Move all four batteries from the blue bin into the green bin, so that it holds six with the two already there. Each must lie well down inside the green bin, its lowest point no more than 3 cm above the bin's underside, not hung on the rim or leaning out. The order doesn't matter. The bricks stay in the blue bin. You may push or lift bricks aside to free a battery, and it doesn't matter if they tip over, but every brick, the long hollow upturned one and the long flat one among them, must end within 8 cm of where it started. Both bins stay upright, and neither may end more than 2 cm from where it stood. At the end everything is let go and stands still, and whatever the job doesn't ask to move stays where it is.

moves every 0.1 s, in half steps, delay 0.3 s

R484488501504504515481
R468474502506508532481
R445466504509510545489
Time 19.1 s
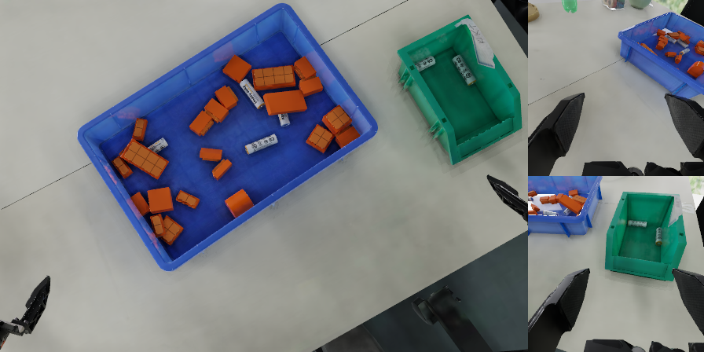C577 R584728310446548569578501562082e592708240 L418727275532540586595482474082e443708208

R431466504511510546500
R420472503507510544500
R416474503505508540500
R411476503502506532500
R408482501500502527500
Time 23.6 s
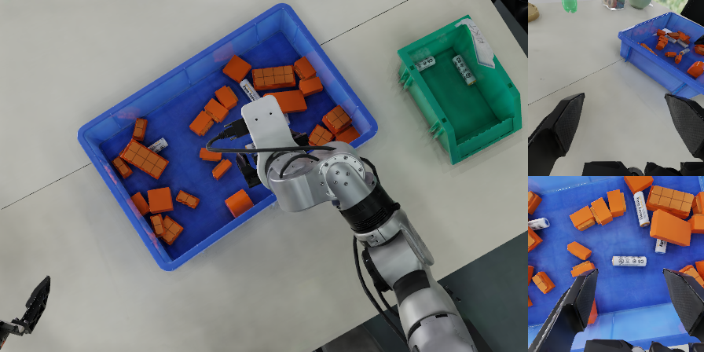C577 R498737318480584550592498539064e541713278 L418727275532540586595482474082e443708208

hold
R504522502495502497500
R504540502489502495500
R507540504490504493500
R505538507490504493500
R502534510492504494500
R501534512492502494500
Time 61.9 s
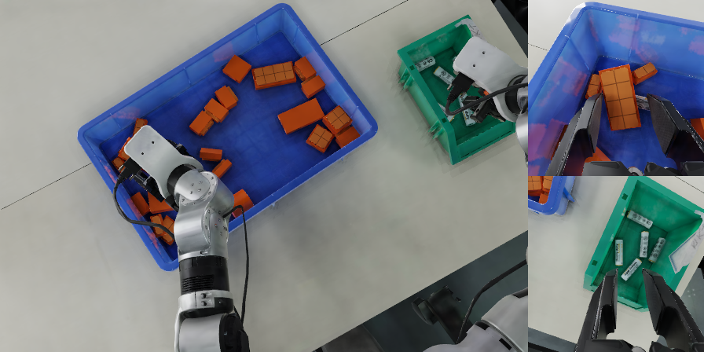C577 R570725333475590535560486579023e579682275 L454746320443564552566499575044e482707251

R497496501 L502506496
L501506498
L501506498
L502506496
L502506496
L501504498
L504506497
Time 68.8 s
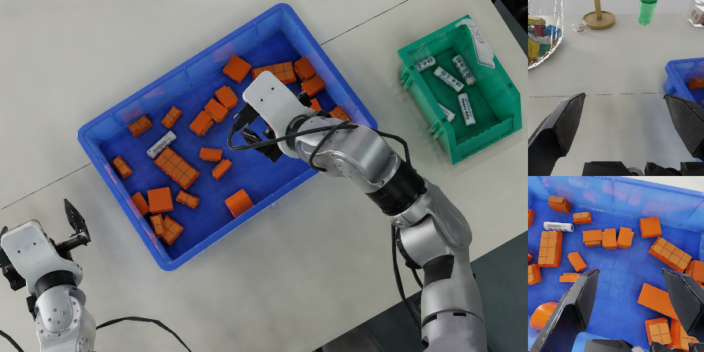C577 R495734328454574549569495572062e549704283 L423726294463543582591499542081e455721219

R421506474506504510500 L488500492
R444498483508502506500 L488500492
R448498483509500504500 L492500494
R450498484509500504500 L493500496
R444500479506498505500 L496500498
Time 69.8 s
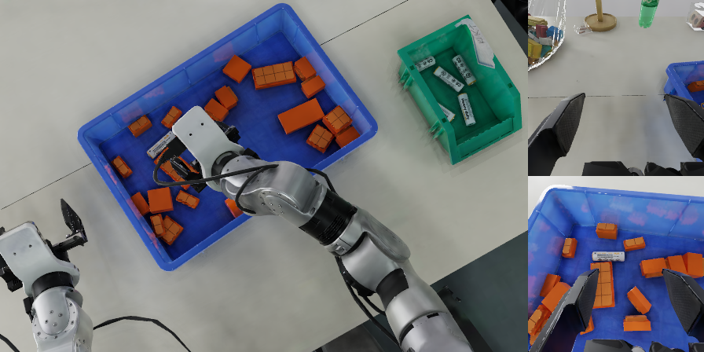C577 R471739320449567554573500568062e533710278 L422725293462542582590498543081e455721219

R470496488505496503500
R469496487505496503500
R469496487505496503500
R473494487505496503500
R478492489505494503500
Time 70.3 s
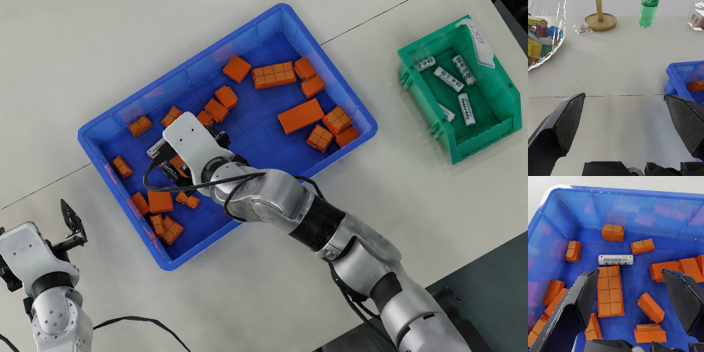C577 R468741319449566556574500567062e530711276 L422725293462542582590498543081e455721219

R482488491505494503500
R485490490504494502500
R485490490504494502500
R485490490504494502500
R487490491
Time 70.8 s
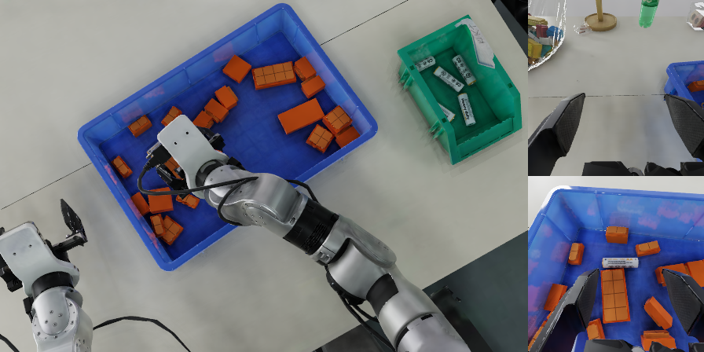C577 R466741318449565557574500567062e529711275 L422725293462542582590498543081e455721219

R490492493
R493494496
R496496498
hold
hold
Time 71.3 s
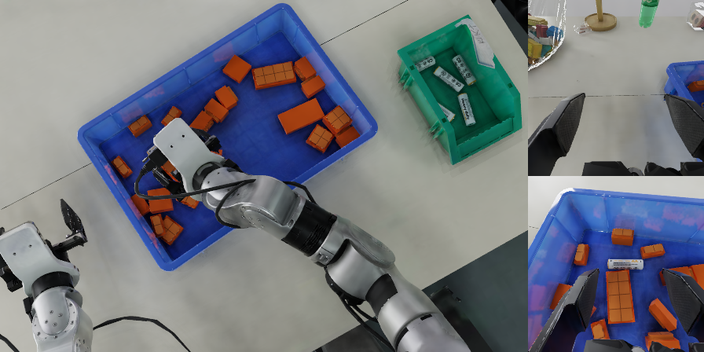C577 R465741317447564556573499569062e529711275 L422725293462542582590498543081e455721219

hold
R494516504
R488532507
R493530510
R496530512502502501500
R495526511
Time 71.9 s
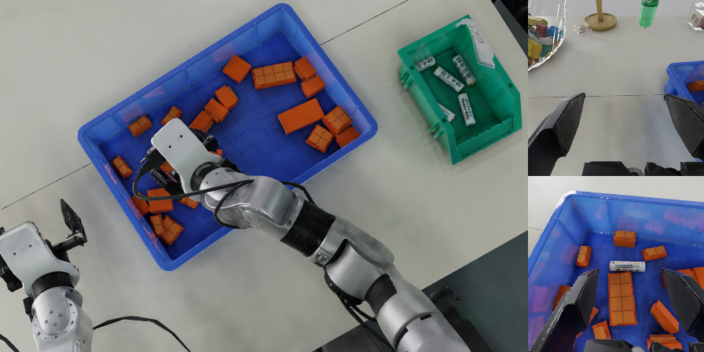C577 R463741317446563556572500569062e528711275 L422725293462542582590498543081e455721219

R495526511
R496522509
R499520511
R497520510
R499516506
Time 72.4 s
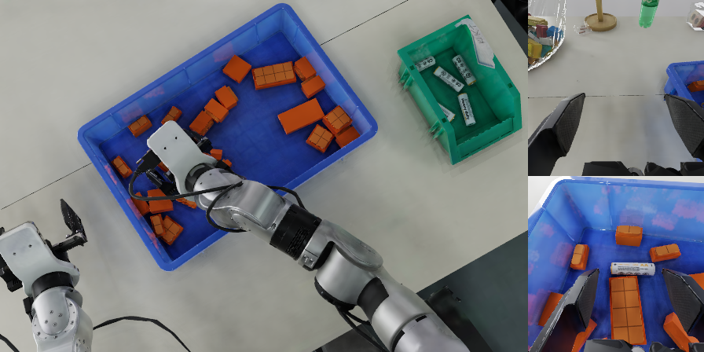C577 R461747319446562557573500569062e525710274 L422725293462542582590498543081e455721219

R500516509
R500516509
R503516508
R506514505
R507508504
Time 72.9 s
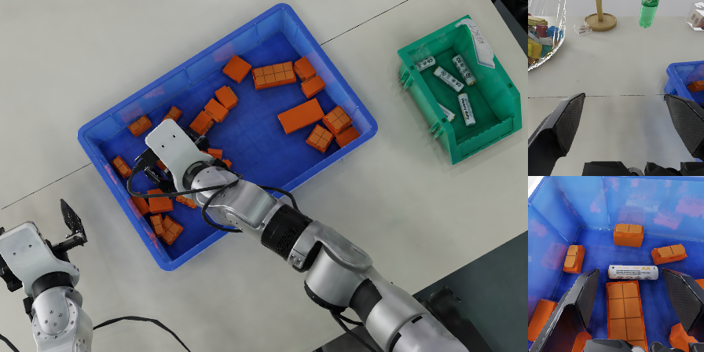C577 R459749320446562557573501569062e521707273 L422725293462542582590498543081e455721219

R504504502
hold
R504504502
hold
hold
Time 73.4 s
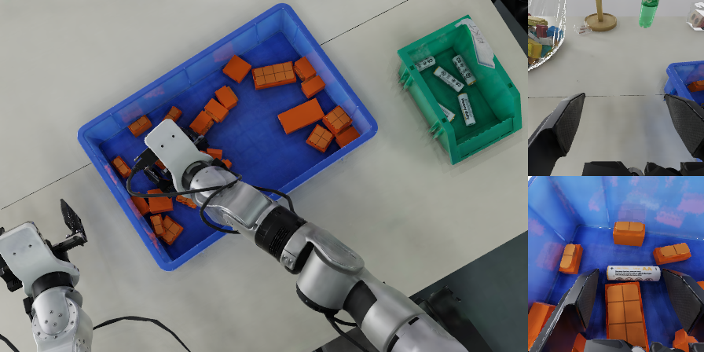C577 R459751321446562557573500569062e519705272 L422725293462542582590498543081e455721219

hold
hold
R500500500502498501460
R500500500502498501460
R498498499500500500460
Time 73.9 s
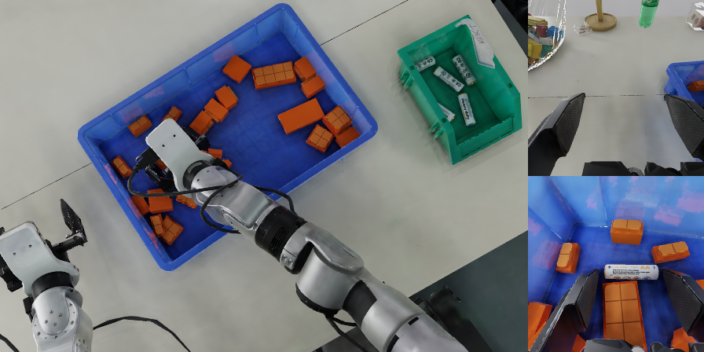C577 R460751321447562557573500568062e519705272 L422725293462542582590498543081e455721219

R500500500500500500460
R502502501500500500460
R502488501
R502478501
R503464499
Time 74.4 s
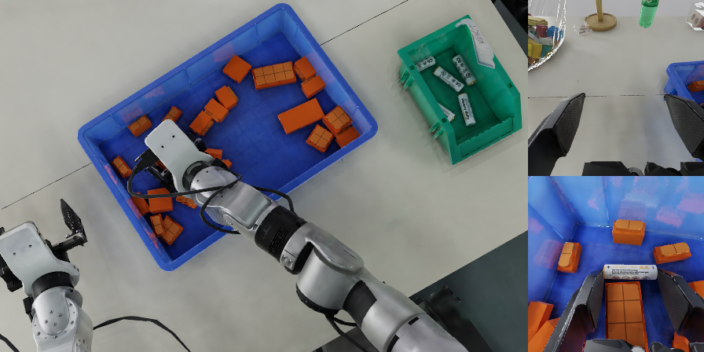C577 R460751321446562557572500569050e519705272 L422725293462542582590498543081e455721219

R497456492
R507452490
R512450488
R512464490
R502480492
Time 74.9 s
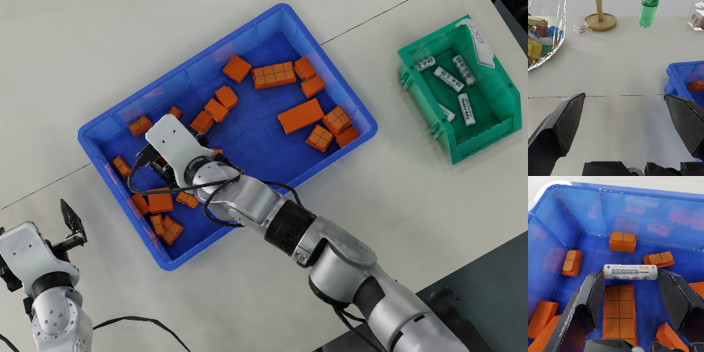C577 R461745321446561558572498569050e523707274 L422725293462542582590498543081e455721219

R498496495
hold
hold
R521484512494510504490
R541470525493516505490
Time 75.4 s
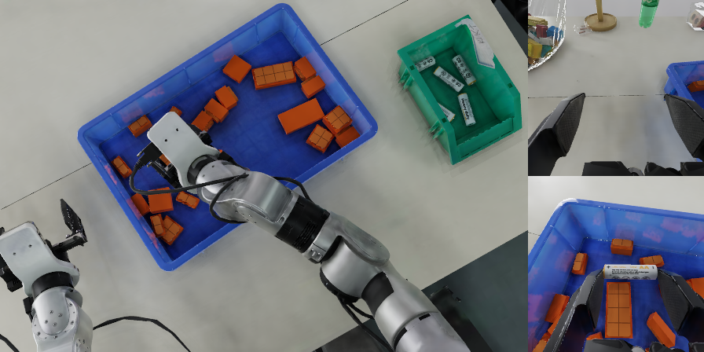C577 R463740320446562557572498570050e527708276 L422725293462542582590498543081e455721219

R558468535493520505490
R563472535492522507490
R567478535492522507490
R569480536492524507490
R571482537492524507490
R572484535490526506490
